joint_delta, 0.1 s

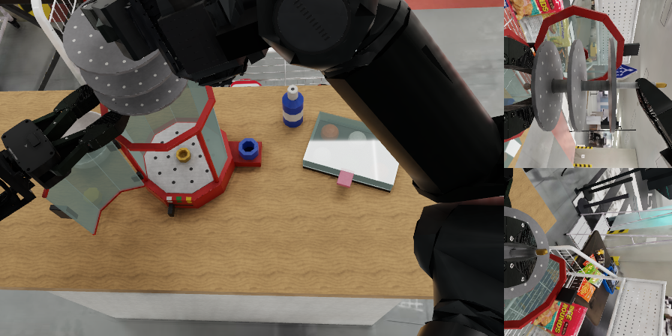R joints -79 -33 39 -102 -113 70 -42, 558 6 462, 64 58 -50, 67 -74 -1, 10. L joints -30 56 -45 -119 57 2 -1, 532 38 307, 67 -74 -3, -74 -67 -1, 31. Camera 151 -204 851, 43 8 -90, 1 -100 -9

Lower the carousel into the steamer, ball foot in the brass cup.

R500500500500501500500490 L557583517457521451493501
